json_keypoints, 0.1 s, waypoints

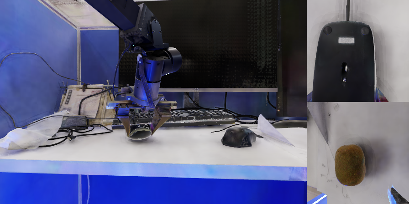R 359 -430 96, 28 40 -88, -1 -91 -42, 87. L 457 21 25, 40 15 -91, 32 -95 -1, 58. Camera -29 -10 120, 100 0 -4, 0 -100 1
{"right": {"points": [325.7, -477.6, 201.0, 359.6, -381.6, 118.1, 358.2, -478.7, 73.8]}, "left": {"points": [409.5, 3.5, 133.7, 469.7, -15.8, 24.5, 444.5, 58.3, 25.6]}}

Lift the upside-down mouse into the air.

{"right": {"points": [321.6, -481.7, 215.0, 355.5, -385.2, 132.3, 354.3, -483.1, 87.6]}, "left": {"points": [410.3, 3.7, 134.1, 466.8, -7.0, 24.6, 447.5, 49.5, 25.4]}}
